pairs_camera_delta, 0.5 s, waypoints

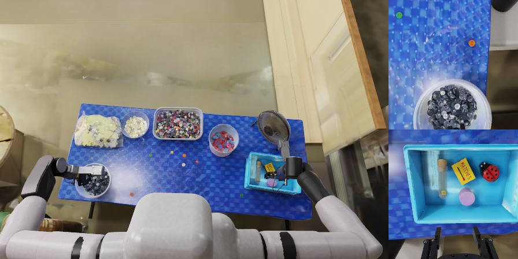R 369 226 1235, -2 34 94, 99 16 -4, 52. L -500 234 1271, 17 34 92, 1 94 -35, 12. Camera 1419, 1 -34 -94

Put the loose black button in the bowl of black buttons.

R: position x=+0 y=+0 z=+0 rotation rx=+0.0 ry=+0.1 rz=+0.0 grip=-1 | L: position x=-7 y=+3 z=+8 rotation rx=+0.2 ry=-0.6 rz=-0.2 grip=-3
